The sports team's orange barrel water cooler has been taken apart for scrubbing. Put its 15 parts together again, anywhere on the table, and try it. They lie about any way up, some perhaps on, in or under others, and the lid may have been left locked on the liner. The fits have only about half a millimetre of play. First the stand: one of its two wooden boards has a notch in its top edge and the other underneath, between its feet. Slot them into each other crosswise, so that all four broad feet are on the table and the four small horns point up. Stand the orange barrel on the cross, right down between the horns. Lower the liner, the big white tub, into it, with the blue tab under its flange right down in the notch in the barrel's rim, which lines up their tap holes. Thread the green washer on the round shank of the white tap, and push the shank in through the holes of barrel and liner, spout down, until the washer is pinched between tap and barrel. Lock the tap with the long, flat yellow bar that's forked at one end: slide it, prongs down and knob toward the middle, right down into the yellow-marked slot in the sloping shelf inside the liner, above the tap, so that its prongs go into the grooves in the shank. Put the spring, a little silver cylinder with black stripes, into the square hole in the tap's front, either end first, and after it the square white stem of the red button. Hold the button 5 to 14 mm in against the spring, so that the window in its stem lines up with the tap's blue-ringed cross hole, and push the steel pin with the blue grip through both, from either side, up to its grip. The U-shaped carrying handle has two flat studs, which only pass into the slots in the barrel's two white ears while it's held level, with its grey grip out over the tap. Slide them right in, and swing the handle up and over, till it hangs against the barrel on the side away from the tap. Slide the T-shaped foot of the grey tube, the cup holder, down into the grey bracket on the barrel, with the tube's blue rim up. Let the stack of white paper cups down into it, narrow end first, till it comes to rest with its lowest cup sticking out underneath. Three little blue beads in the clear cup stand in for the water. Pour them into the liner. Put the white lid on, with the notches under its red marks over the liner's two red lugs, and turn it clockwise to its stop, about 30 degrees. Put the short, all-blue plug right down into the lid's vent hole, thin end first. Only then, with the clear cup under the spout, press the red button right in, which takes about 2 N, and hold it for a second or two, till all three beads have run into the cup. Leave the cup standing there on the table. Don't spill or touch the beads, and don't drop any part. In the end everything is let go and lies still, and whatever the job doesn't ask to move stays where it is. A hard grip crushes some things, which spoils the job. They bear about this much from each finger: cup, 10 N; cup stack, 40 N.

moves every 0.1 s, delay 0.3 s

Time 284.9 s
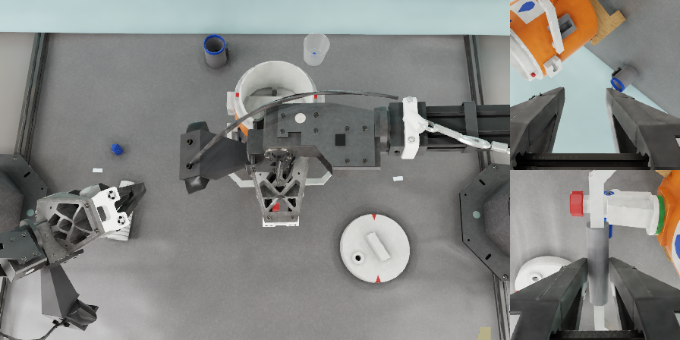C574 R509662291504600502498498600013 L461647285564560549429570506028

R498496499
R498496499
R498497500
R499498500
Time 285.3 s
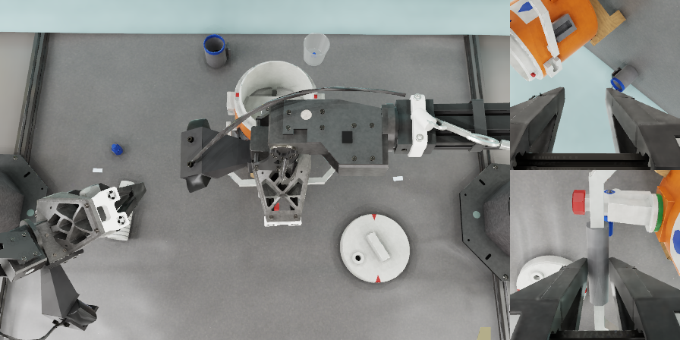C574 R509660290503600502498498600013 L461647285564560549429570506028

hold
hold
hold
hold
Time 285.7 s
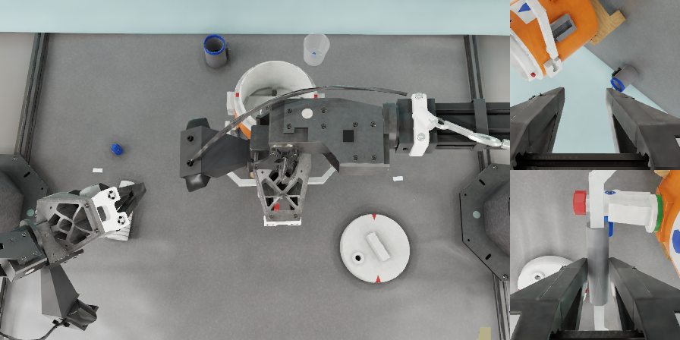C574 R508660290502600502497498600013 L461647285564560549429570506028

R499499503500500501508
R497498506
R497498506
R498500505
R499501503
R500502503
R500502502
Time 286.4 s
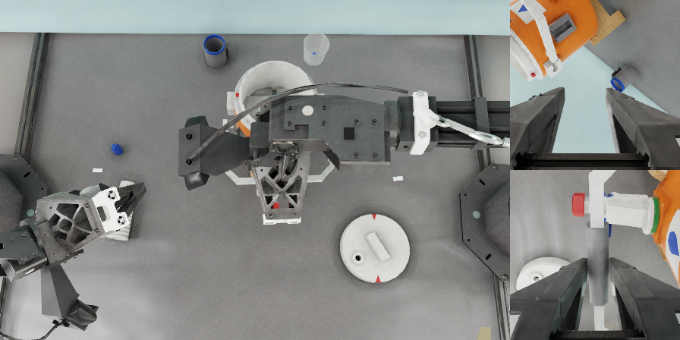C574 R508659291501600502497498600014 L461647285564560549429570506028

R500502502
R500502502
R500502500
R500502501
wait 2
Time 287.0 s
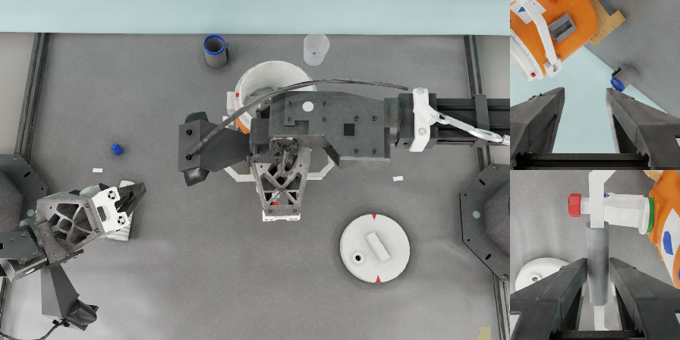C574 R507659292501600502498498600014 L461647285564560549429570506028

hold
hold
R500502500
hold
R500502500
R500502501
R500502501
R501502500
hold
hold
R501502499
R501502500
hold
hold
R501503499
R501502500
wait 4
R500500499
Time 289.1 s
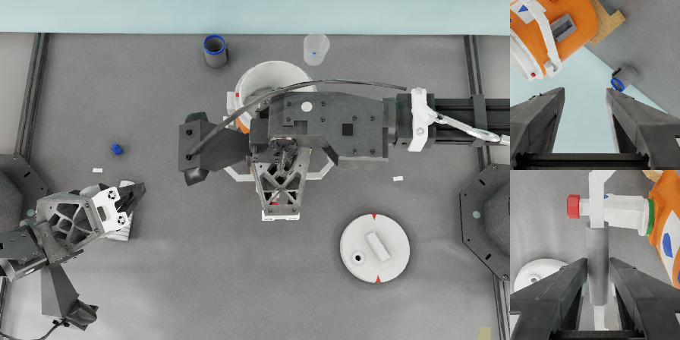C574 R508659292501600502498498600014 L461647285564560549429570506028

R501499499
R500499499
hold
R500498499
R500498499
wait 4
R499498500
R499498500
R499498501
hold
hold
hold
R499498501
R498498503
R498499504
R498499505
R498501506
R498502507
R499503508
R499504508
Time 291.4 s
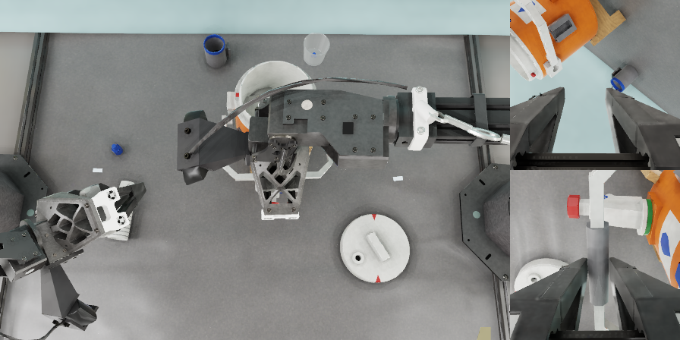C574 R507658292500600502497498600014 L461647285564560549429570506028

R499503508
R499503509500502499500
R498503510500503500500
R499503508500503500500
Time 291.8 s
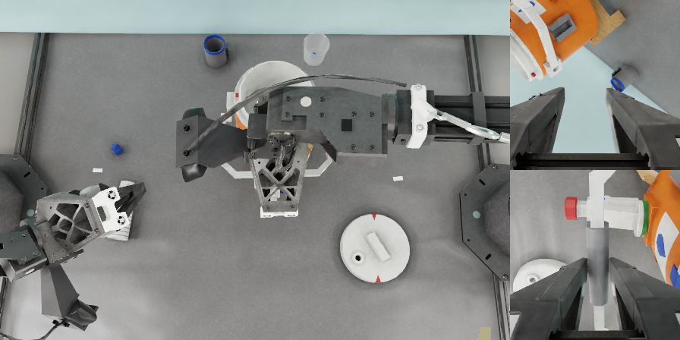C574 R507658293501600502497498600014 L461647285564560549429570506028

R499503508
R499504507
R500503507
R499503507
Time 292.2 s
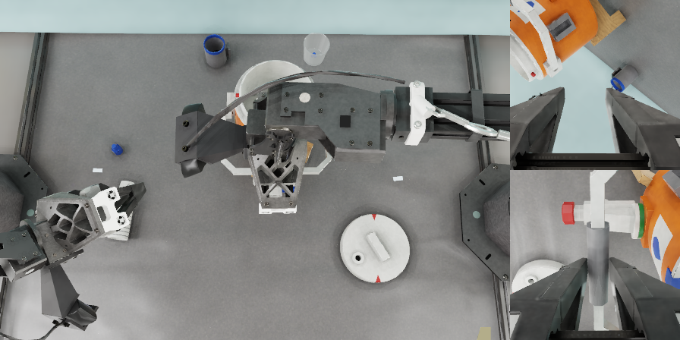C574 R506659294500600501499499600014 L461647285564560549429570506028

R499504507
R499503506
R500501505
R501500503
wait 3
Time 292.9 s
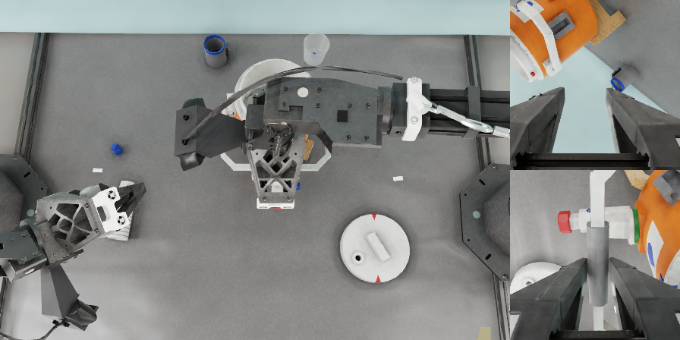C574 R506659296501600501500499600014 L461647285564560549429570506028

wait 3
R502501496500497501500
R503500493498494503500
R504500490498495502500
R505497487499497501508
R505496484
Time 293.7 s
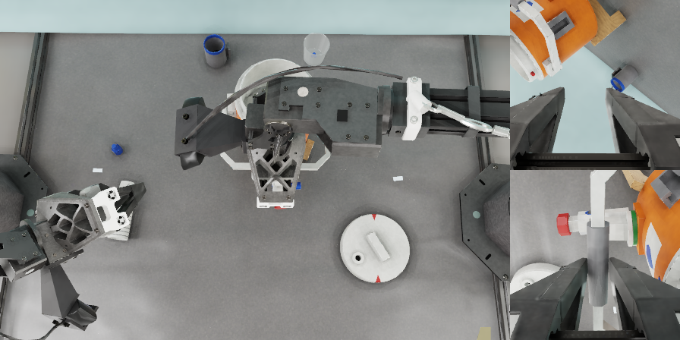C574 R506660296500600502498498600014 L461647285564560549429570506028

R505496482
R505496485
R504496487
R504496487
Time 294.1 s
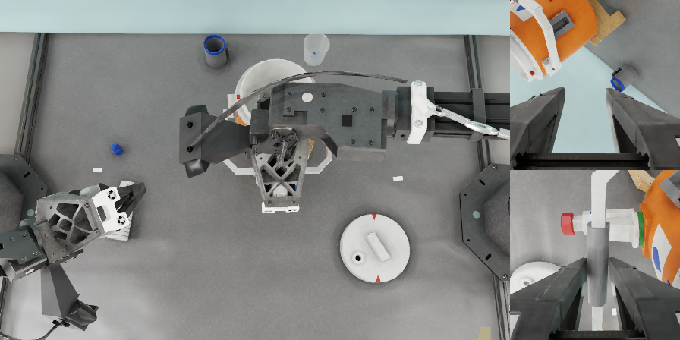C574 R507660293500600501496499600014 L461647285564560549429570506028

R504495487
R502495492
R501495497
R502496500
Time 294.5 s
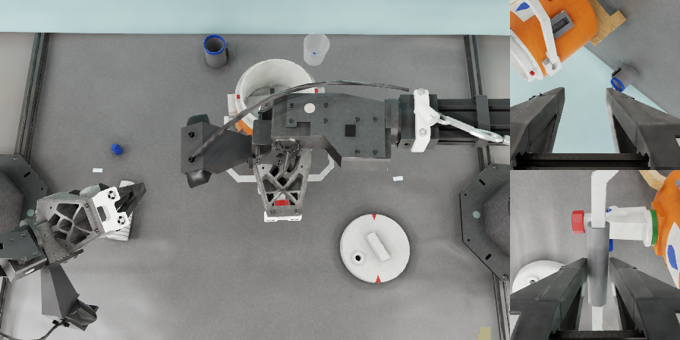C574 R508660291500600501496499600014 L461647285564560549429570506028

R501496500
R501496499
R501496498
R501496497
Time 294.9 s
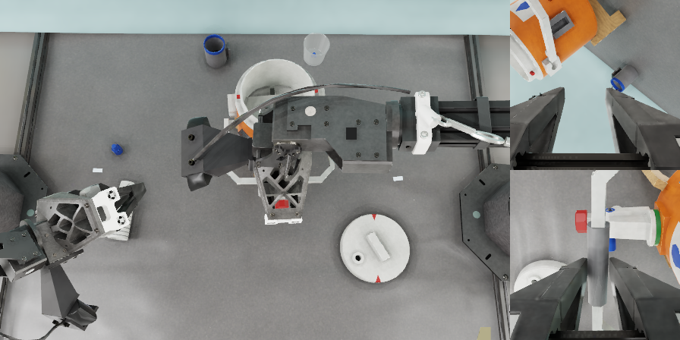C574 R508660291500600501496499600014 L461647285564560549429570506028

R501496497
R501496497
R501497498
R501498498
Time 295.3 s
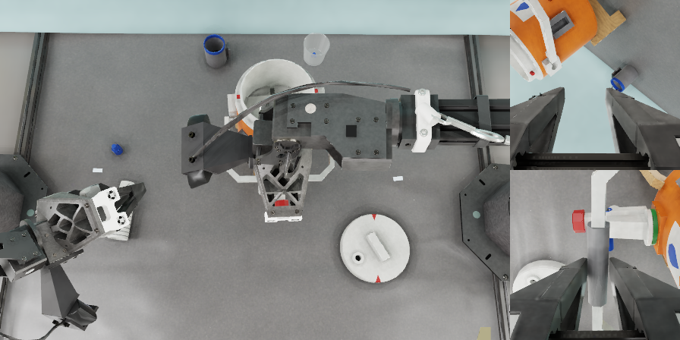C574 R508660291499600501496499600014 L461647285564560549429570506028

R501499498
hold
hold
hold
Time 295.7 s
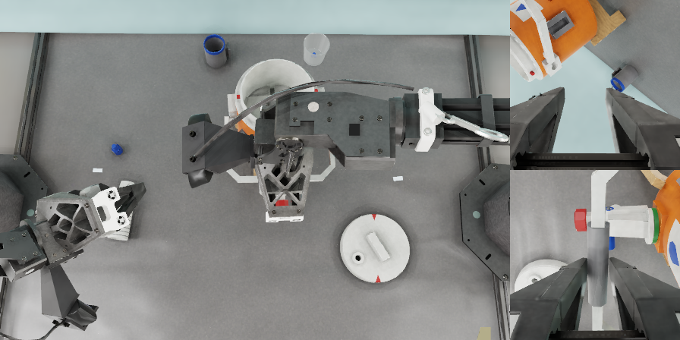C574 R508659291499600501496499600014 L461647285564560549429570506028

R504500500499497500500
R506500501497494500500
R507502503497493499500
R505501508498495500500
R505502511498496499500
R503501510
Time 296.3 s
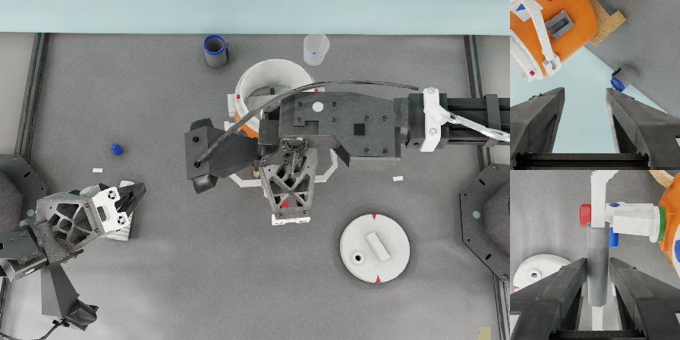C574 R510659290499600498487502599014 L461647285564560549429570506028

R502501507
R501501504
R500501503
R501501503
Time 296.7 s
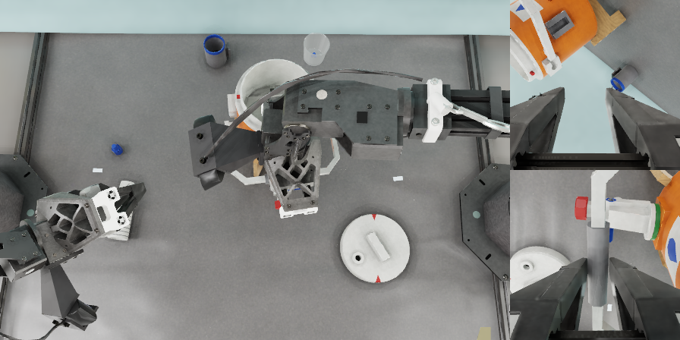C574 R510659292500600496484503599014 L461647285564560549429570506028

R500501503
R501501502
R500501502
R500502501
hold
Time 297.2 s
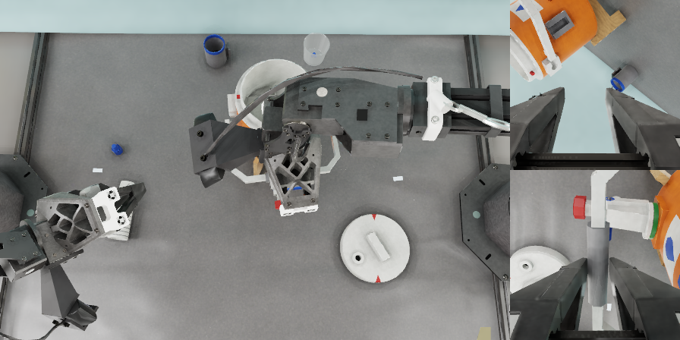C574 R511659293500600496485504599014 L461647285564560549429570506028

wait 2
R500501501
R499501502
R498501503
R498501503
R498501502
R497501502
R498500502
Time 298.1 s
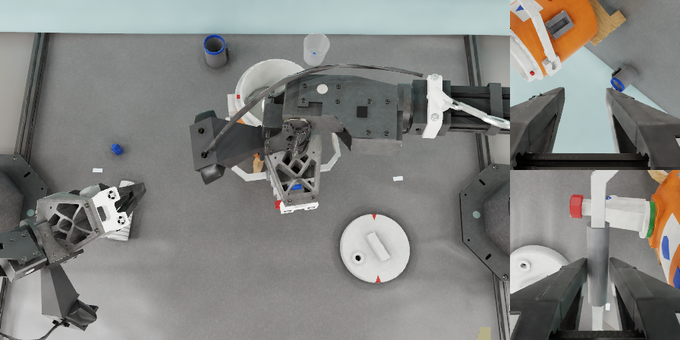C574 R511659293500600496485504599014 L461647285564560549429570506028

R497500501
R497500501
R497500500
R497500500
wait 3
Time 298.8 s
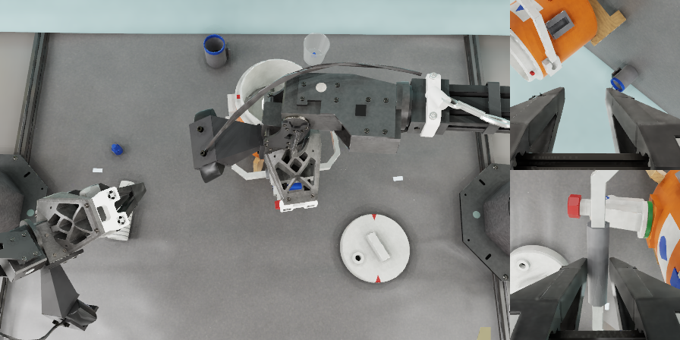C574 R510659294500600496485504599014 L461647285564560549429570506028

hold
R499499501
R499499503
R498500504
R499500504
R499500503
